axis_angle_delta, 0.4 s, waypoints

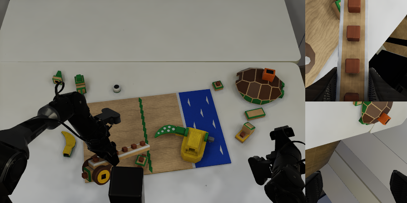R 254 -360 221, 78 -32 -54, 62 42 66, 75. L 232 111 124, -23 -42 -88, -59 -65 47, 31. Camera -239 -34 1082, 58 3 -82, 6 -100 0

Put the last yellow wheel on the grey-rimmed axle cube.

right position: 0.0 0.0 0.0; rotation: 0.72 -0.38 -0.57 0.1; gripper: 7.6
left position: 0.0 1.0 -0.6; rotation: -0.06 -0.43 -0.90 20.9; gripper: 0.0
